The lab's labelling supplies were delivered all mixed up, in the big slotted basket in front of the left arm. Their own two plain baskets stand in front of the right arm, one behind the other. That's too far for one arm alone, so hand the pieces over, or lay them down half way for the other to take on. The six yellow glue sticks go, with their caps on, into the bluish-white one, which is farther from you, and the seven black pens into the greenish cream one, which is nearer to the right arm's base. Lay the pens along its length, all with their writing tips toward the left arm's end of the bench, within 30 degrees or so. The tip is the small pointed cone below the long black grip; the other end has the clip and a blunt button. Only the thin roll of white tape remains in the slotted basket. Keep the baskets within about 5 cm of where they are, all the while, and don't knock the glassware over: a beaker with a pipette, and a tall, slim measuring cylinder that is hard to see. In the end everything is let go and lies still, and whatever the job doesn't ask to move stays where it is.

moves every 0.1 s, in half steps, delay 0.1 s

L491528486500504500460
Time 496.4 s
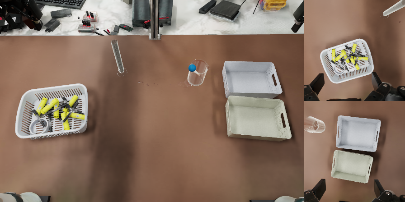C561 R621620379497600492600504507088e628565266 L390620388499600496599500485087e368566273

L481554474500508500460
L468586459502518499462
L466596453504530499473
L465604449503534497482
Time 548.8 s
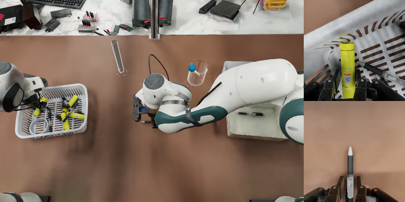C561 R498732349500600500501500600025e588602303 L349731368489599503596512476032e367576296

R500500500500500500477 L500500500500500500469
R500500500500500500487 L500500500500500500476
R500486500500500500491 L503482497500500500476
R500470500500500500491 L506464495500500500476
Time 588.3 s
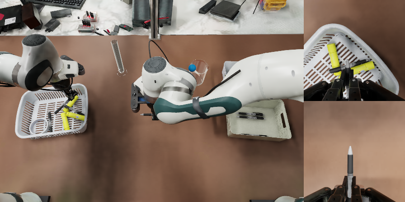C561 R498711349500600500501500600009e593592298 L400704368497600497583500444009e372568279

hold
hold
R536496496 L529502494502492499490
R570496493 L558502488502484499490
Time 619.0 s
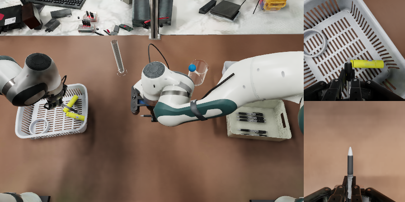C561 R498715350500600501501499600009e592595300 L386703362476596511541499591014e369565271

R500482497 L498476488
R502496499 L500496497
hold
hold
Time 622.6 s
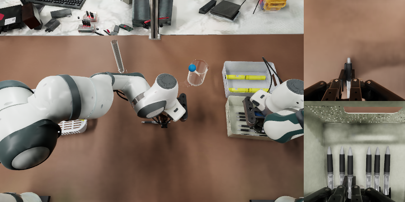C561 R614729340499600501510500600009e630569278 L508732349500600500499500400014e420603296

L500504500
L500504500
L500504500
L500504500
L500504500
L500504500
L500504500
L500504500
L500504500
R500500500500500500514 L500504500500500500534
R500500500500500500511 L500504500500500500534
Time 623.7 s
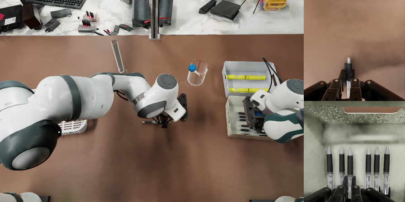C561 R614729340500600501510499600009e630569277 L508732349500600500499500400014e420603295

R500476500500500500511 L498476501500500500534
R498452501 L498444501500500500525
R487420500 L477406501498502501515
R475408498 L456390498498504501506
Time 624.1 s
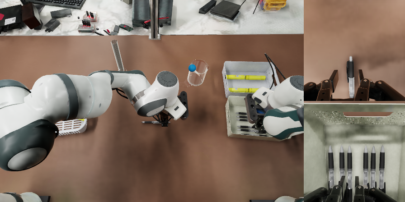C561 R613722341500600501510499599020e627566270 L508725349500600501499501400045e418600294

R439418499 L418410501497506500500
R412434504498498501500 L392434502497508500500
R389472507 L375472503499508498500
R388494510498498501500 L376486505500508497500
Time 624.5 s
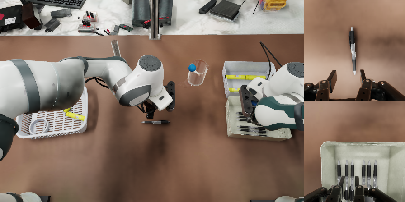C561 R599706341500600501509499600020e620564255 L490709351499600500495500400047e405585290

R386514510498496501500 L375498503499510498500
R384516514 L376496505499510498500
R385516515500498500500 L375492506499510498500
R384514514500496500500 L375492503499510498500
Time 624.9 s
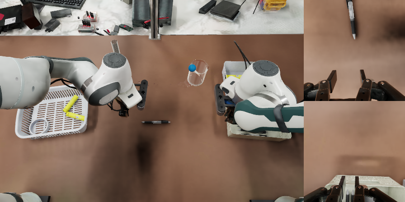C561 R575708343500600501507499600020e619565265 L463709354499600500488500401047e392575286

R383514512 L373494505499508498500
R385514513499498498500 L375496506500508497500
R385514513499496498500 L376496505500510497500
R384514514 L375496506500510500500
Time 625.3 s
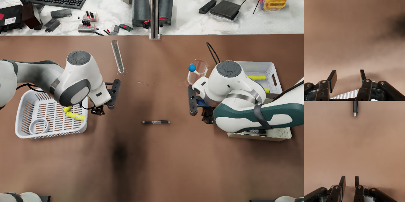C561 R550710345500600501504499600020e616571280 L436708356499600500482500402047e382570280

R384514514498498501500 L376494508500510500500
R384514514 L376496508500510497500
R387514514500498500500 L377496506500508497500
R389514514 L379496505500508500500
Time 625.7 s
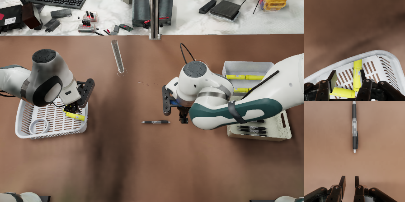C561 R525713347499600500502500600020e608580292 L409708359499600500475500403047e374567275

R410512511 L404496504
R430510509 L424496503
R468504509 L466496500
R490502503 L490496498
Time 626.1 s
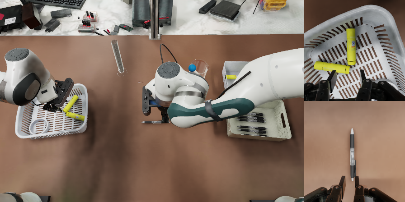C561 R508715348500600500502500600020e599589298 L389708360499600500472500404047e369566273

L506496495
L502496496
L499498496
L499498496
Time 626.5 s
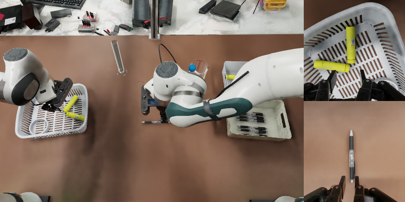C561 R508715348500600500502500600020e599589299 L389708360499600500472500404047e369565272

hold
hold
hold
hold
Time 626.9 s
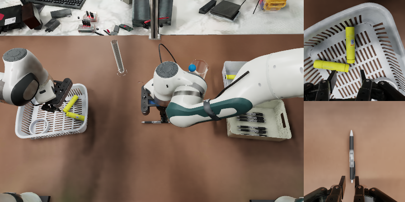C561 R508715348500600500502500600020e598590299 L389708360499600500472500404047e369566273

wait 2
R476510499500498500507 L523520494499500498492
R452522501500498500507 L544540487499500498492
R447546502500500500505 L557570486502500499493
R463562505 L549584490
R485552507 L524574498
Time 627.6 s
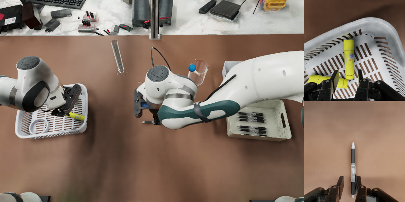C561 R499722348499600499501501600027e593596302 L398718357500600500472500404039e372568279

R492536506 L508554504
R500522506 L500534506
R500524503 L500530503
R500524503 L500524503
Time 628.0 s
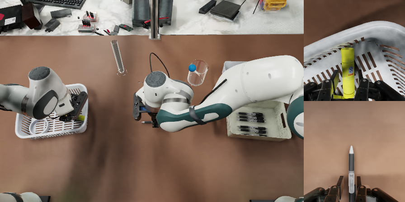C561 R498730348499600500501500600027e590601304 L400728356500600500472500404039e376572288

R498516504 L498518504
R498506504 L498508504
L498504504
L500502503
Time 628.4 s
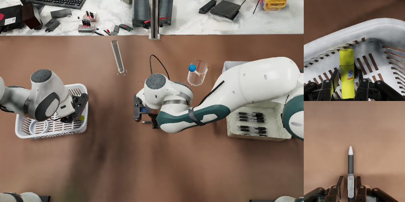C561 R498732348499600500501500600027e590603305 L400731356500600500472500404039e376573291

hold
hold
hold
hold
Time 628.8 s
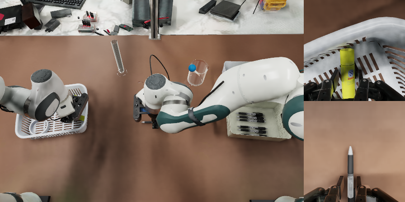C561 R498732348499600500501500600027e589603305 L400731357500600500472500404039e377574291

hold
hold
hold
R500500500499500498474 L500500500500500500461
R500498500499500498474 L500500500500500500461
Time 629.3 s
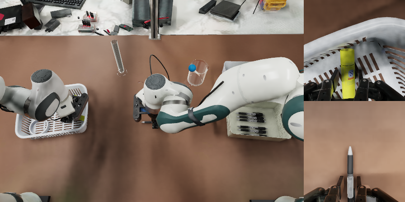C561 R498732349500600500501500600025e589603305 L400731357500600500472500404038e377574291

R499498498500500500477 L500500500500500500463
R500502497500500500486 L500500500500500500474
R500486497500500500491 L498482501500500500476
R502470499500500500491 L496464501500500500476
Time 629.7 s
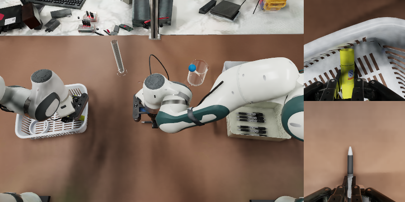C561 R498732349500600500501500600009e589602305 L400731357500600500472500404024e376573290

R502452499500500500491 L490442498498500501476
R503446497 L488434495
R503438497 L486420496
R503428497 L485408497
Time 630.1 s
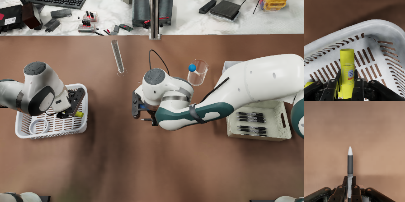C561 R498723349500600501501500600009e591598302 L398719357499600500472500404024e373569281

R503432497 L486416493
R503446497 L491436492
R502478499 L496474495
R502494499 L499494498
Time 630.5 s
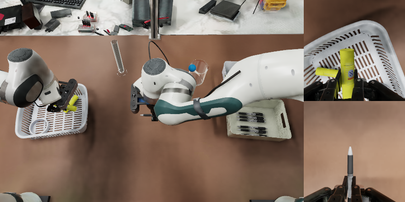C561 R498711349500600500501500600009e594592299 L396704357499600500472500404024e369564268

hold
hold
hold
hold
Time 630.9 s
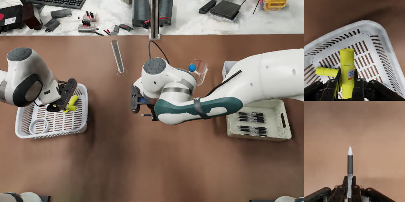C561 R498711348500600500501500600009e594592299 L396704357499600500472500404024e369564268

hold
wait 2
R536496499 L529500497
R571496498 L559502495
R612492497 L597504491500494500490
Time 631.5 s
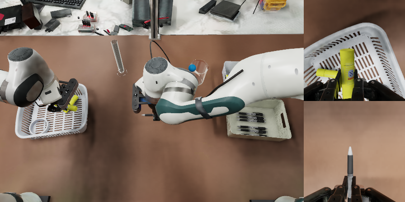C561 R502710349500600500501500600009e597590298 L399704356500600500472500404023e370565268

R624492492501504502491 L609506492500490500490
R627492490 L613506494500490500490
R626492491500502503491 L610506494500490500490
R626494491498502501491 L610508494498490501490
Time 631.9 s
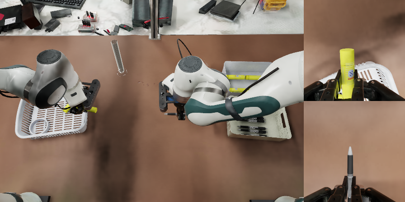C561 R528709348500600500503500600009e609578290 L423705354501600500478500402023e375566273

R630494493500504500491 L613506494500490503490
R624492490 L612506497500490503490
R624490490501502502491 L611506496501490502490
R627492493 L608506495501490502490
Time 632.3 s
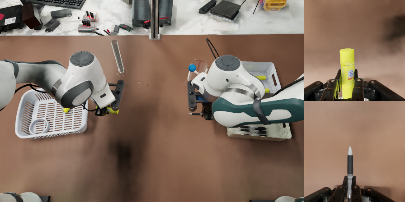C561 R556707347501600500506500600009e617569277 L447706352500600500485500401023e383570280

R625492494501504502491 L610506494501490502490
R623492494 L613506494500490503490
R625492494501502502491 L612508497498490501490
R625500494 L611516498501490502490
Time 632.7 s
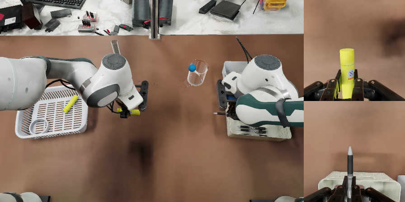C561 R583705346500600500508500600009e620565263 L471707350500600500492500400023e393576286

R627508495501504502491 L608526498501490502490
R608544498 L593556495501492502490
R594574497 L578578500
R554592499 L545586507
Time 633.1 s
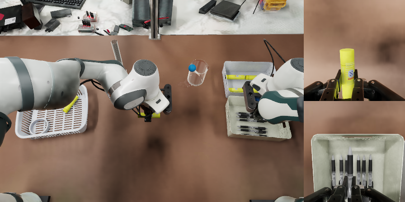C561 R608711344500600500510500599009e623564261 L492715348500600499498499400023e405586293

R528586505 L526578507
R502556506 L508552506
R501538504 L504536505
R503522503 L503522503
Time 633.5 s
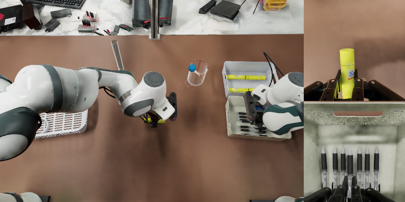C561 R614726344499600500510500599009e630569277 L497729348500600499499499400023e412596298

R500520503 L503518503
R500512503 L501510504
L500504503
hold
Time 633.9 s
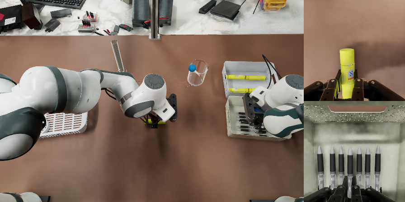C561 R614730344499600500510500599009e632570281 L498732348500600499499499400023e413598299

hold
hold
hold
hold
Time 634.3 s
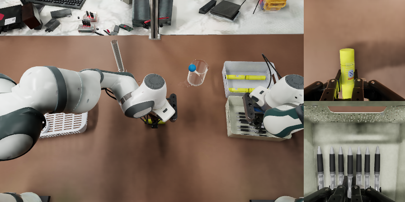C561 R614729345500600500510500599009e631570281 L498732348500600500499500400023e413598299

hold
hold
hold
R500498500500500500514 L500500500500500500524
R500498500500500500511 L500500500500500500524
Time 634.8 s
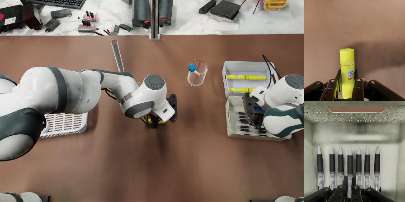C561 R614729345500600501510500599009e631570280 L497732349500600500499500400023e413597298

R499476498500500500511 L498474501500500500524
R499454498 L498450501500500500517
R487420497 L480416501498496501508
R475406498 L463404500497492500500
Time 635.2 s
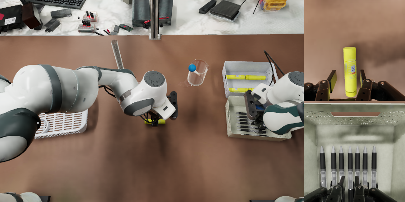C561 R614723345500600501510499599020e629568274 L497724349500600501499501400047e410594296

R438414497 L424418506497480500500
R413432500497496500500 L400438508497470500500
R389470502 L384474511497466500500
R387494506498498501500 L383490512500466500500
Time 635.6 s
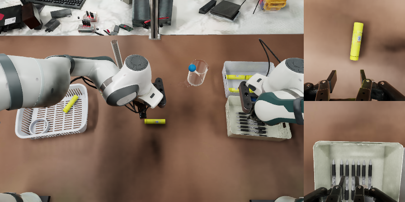C561 R599706345500600501508499600020e621564259 L480708352499600500517500402048e399581290

R386512507 L381502511500466500500
R384516508498498501500 L383500512500466497500
R384514508 L383498512500466497500
R386514507500496500500 L381500514500464500500
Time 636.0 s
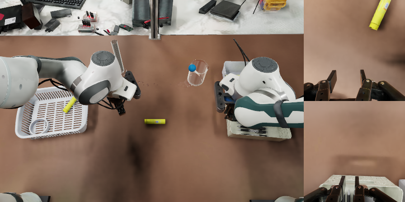C561 R575708346499600500507500600020e620566267 L454708355499600500543500410048e388573284

R386512507 L383500512500464500500
R384512508 L384500514500466497500
R383512510499498498500 L381500514500466497500
R386514510 L381500514500466500500
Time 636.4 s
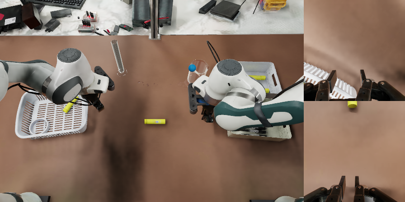C561 R550710346499600501504499600020e617571281 L428708359500600500566500425048e379569279

R386514510499496498500 L385500515500466500500
R386514510 L385500515500466500500
R387512511 L384500514500468500500
R388512510500498500500 L387500514500472500500
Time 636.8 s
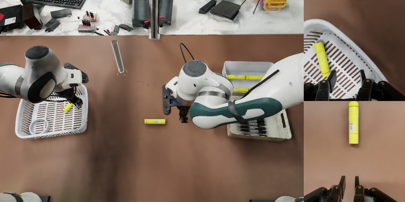C561 R525713347500600500502500600020e608580293 L402708362499600500584500445048e373567276

R411510509 L409500513500484500500
R433508507 L428500511500494500500
R470504507 L470500504
R491502505 L493500501
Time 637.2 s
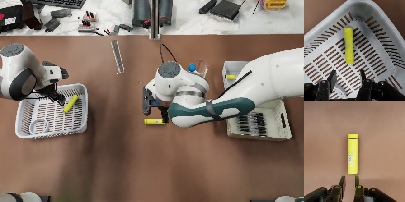C561 R508715348499600500501500600020e600589299 L384708365499600500589501455048e369566275

R505500503 L507500499
hold
hold
hold
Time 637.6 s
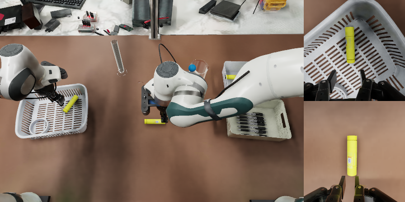C561 R508715348500600500501500600020e599590299 L384708365499600500589501455048e369566275

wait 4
R474510501500500500521 L510520521499500498491
R449520501500502500521 L521540540499500498491
R444546505499502498518 L527572553500500500493
R461560507500500497509 L526584549
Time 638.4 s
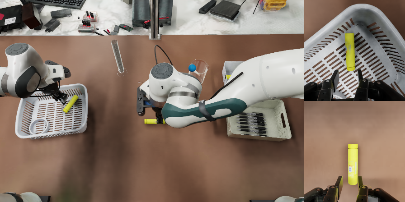C561 R501718348499600500502500600036e596593301 L386713370500600499589500455038e371569282

R484552509 L513570528
R494536505 L505550512
R500524503 L500530500
R500526503 L501528502
